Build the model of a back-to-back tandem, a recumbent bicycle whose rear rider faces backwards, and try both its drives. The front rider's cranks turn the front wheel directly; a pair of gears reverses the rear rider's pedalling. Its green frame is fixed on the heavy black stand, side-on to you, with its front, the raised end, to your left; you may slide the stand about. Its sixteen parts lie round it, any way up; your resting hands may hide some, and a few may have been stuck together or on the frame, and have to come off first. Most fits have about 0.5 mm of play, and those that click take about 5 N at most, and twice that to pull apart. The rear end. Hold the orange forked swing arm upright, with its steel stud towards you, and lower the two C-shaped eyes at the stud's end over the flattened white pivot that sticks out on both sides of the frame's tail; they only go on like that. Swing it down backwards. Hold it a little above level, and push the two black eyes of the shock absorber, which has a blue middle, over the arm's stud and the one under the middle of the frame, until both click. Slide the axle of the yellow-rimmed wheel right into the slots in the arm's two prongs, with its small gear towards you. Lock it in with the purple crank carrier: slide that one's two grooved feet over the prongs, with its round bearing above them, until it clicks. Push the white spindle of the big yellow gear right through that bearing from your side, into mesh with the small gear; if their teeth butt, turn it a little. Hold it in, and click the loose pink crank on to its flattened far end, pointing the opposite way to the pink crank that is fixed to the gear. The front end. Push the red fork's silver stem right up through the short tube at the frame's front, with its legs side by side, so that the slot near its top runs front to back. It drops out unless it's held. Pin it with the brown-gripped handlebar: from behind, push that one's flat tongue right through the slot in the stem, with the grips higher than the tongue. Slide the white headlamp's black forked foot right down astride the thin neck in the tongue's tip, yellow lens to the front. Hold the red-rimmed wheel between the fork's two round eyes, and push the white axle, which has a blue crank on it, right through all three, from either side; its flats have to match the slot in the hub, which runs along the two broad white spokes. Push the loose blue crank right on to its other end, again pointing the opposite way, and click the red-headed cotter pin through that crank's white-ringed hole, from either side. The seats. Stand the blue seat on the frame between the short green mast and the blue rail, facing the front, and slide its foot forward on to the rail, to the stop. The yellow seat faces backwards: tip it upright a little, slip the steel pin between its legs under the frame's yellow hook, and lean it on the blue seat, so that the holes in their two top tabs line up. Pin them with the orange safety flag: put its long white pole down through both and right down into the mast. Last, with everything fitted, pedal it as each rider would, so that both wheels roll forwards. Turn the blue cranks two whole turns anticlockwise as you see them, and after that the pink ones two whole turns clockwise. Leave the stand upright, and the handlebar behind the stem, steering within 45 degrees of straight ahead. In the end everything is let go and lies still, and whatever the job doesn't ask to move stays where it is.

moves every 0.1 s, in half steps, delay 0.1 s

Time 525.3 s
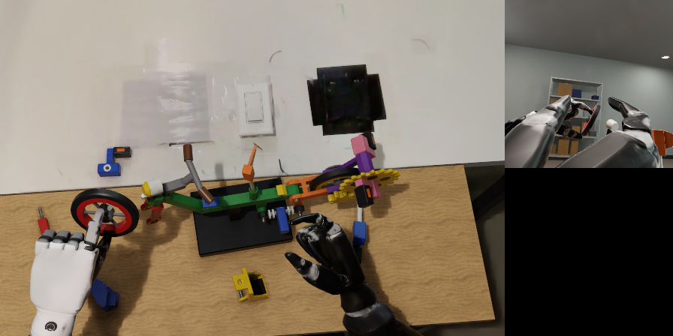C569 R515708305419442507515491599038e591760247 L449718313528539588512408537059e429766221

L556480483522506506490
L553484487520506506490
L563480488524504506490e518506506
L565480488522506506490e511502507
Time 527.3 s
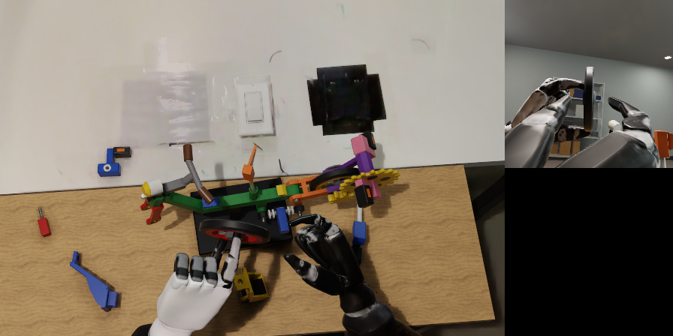C569 R514707304419442506513491599038e590761246 L494709306535500594532406488059e445769226

L506498499
L502498498
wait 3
R484486499497502494500
R468474497491506485500
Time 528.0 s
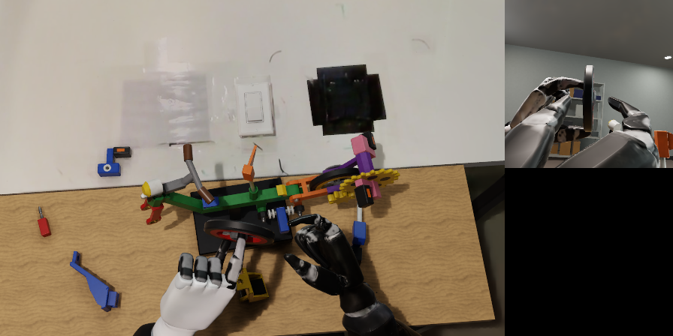C569 R513709305417445508514493599038e589761247 L495709306536500593533406487059e445769227

R471464493497504494500
R474462494
R476476500e485492537
R476478500e488488539
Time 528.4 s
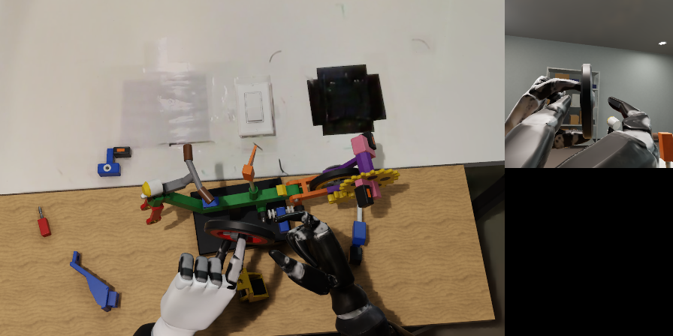C569 R509705305415448512517495598038e586761251 L495709306536500593533406487059e445769227

R484482499504498500463
R494488497504498500463
R498494500502500500495
R500496500500500500495
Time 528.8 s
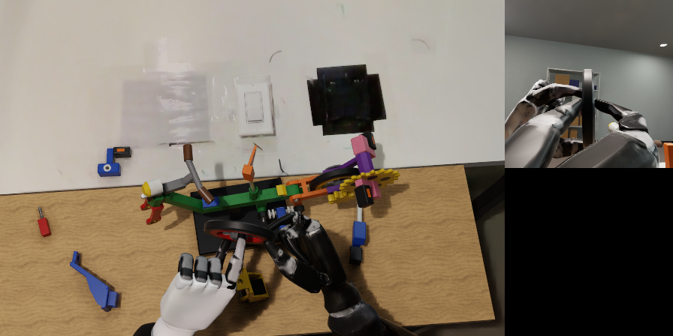C569 R506702305415448511516494598011e585760255 L495709306536500593532406487059e445769227

R500496500500500500495
R500496500
R500496500
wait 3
R509494507513502491495 L500500500500500500522
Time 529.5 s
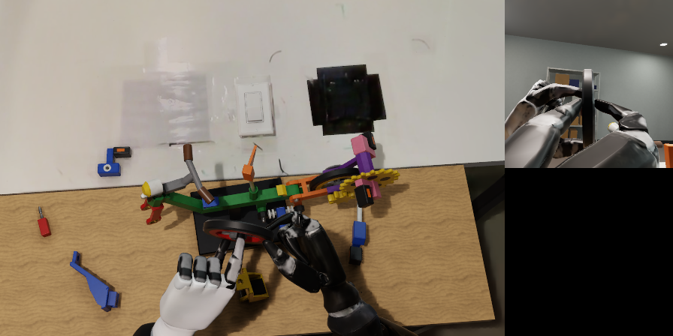C569 R506702305415448511516494598011e586759256 L495709306536499593532406487059e445769227

R519492514524506482495 L500500500500500500522
R520492518530510477495 L502502500500500502516
R518496522530510477495 L502500500500500502505
R507500515532508479495e537464532
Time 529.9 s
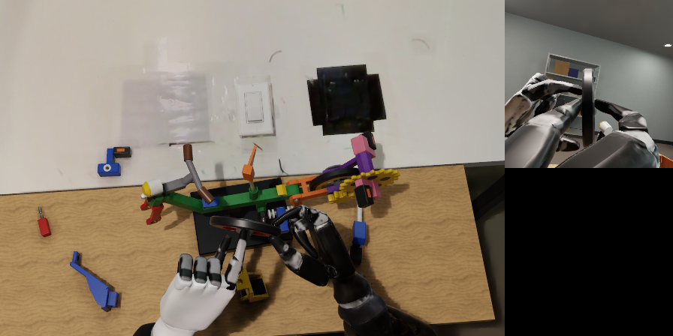C569 R508700306411456507518478596011e590756259 L495709306536499593532406486068e445769227

R501504512534510479495e529468529
R497508508532506477495 L486508479
R499510506530504477495 L474514455
R506512505530502477495 L467522449496510496496
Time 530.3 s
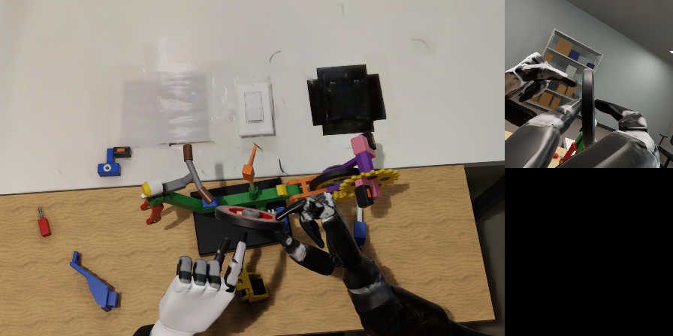C569 R509700308405468502518451585011e597749264 L494709303536498593533407486069e442769224

R512510505530502477495 L466526455495520491500
R512508505530504475495 L469522471491526491492
R512506503530506475495 L471514485487528491493
R506506497532504479495 L476506498485528489493
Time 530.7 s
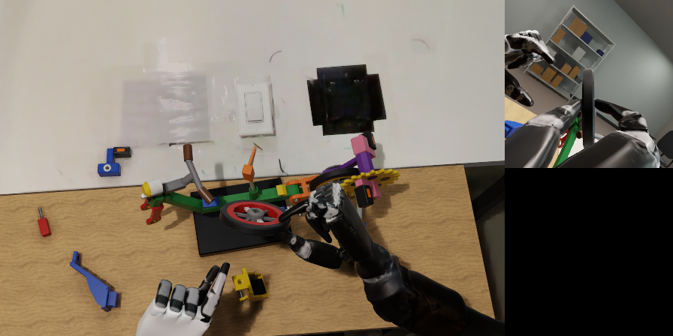C569 R511701307401483499511432573011e602744267 L489712295554500584522403486065e433767218

R503508494534504481495 L480500504485528489495
R497512492534506481495 L483492510483530488493
R493512489532506483495 L483488514483530490495e434466542
R487512485533504487495 L482484516483528492492e427458547
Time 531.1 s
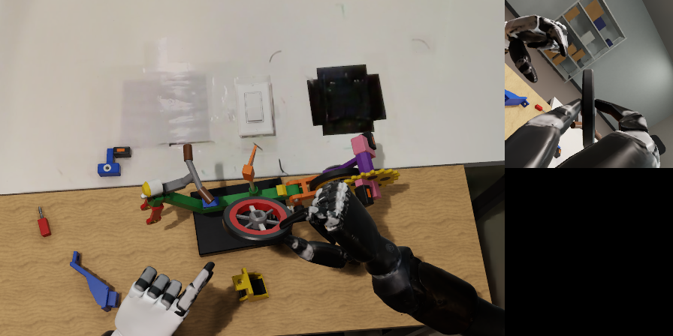C569 R510702305400494500505417556011e605740269 L486712295569503572510401495056e424764221

R481514484533506487495 L484484519480528494494
R489508493519504494495 L480478520480528496491
R496504500 L478476522478528496493
R500504504 L472476525478524496500e429434546
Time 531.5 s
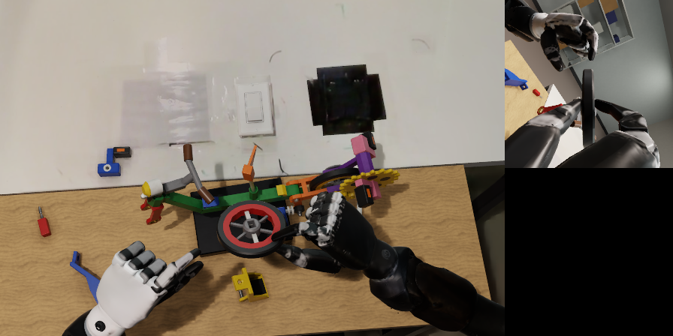C569 R508704302400501501500409541011e605739270 L482707299585508552502401512040e411755230

R500504504e505490507 L474480524478520496500e430430540
R500504504e505488507 L482488516486514501500
R500504504 L497496514484514497500
R502502504 L505500514477518488500
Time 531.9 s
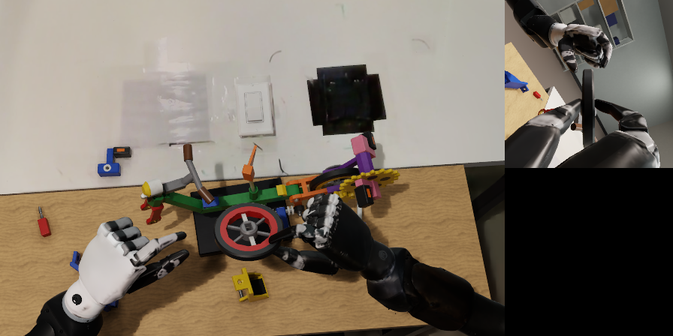C569 R507704302400501500499409541011e605739271 L478704303591511540501403525040e402745237

L513504511481516490500e490478525
L515504507488512495500e490478523
L516504503490510495500
L511502507491508493500
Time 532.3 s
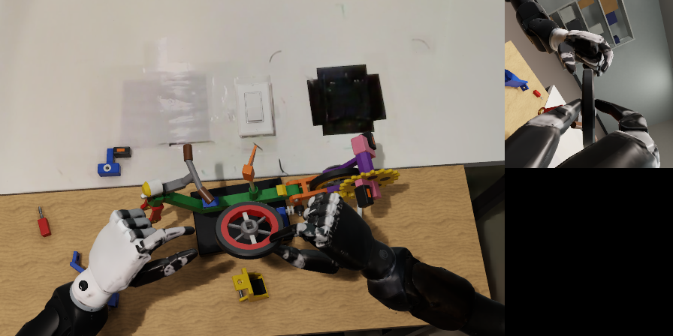C569 R507704302400501501499409541012e605739271 L481705304595509529498407536040e401743240

L514502505491508493500
L512500503494506495500e494484518
Re505490507 L506500501e491484513
Re505490507
